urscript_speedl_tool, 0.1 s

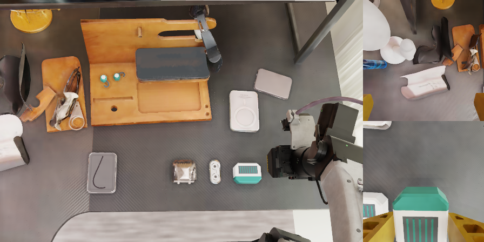R 321 813 207, -2 97 23, 100 1 6, 44. L -335 556 260, -2 88 47, 100 -1 6, 94. Camera 870, 11 94 34, 99 -11 0

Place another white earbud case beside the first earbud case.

speedl(in_tool([-0.007, 0.001, 0.041, 0.01, 0.01, -0.02]), a=5) # right
rq_move(150) # right
speedl(in_tool([0.000, 0.000, 0.000, 0.00, 0.00, 0.00]), a=5) # left
rq_move(0) # left
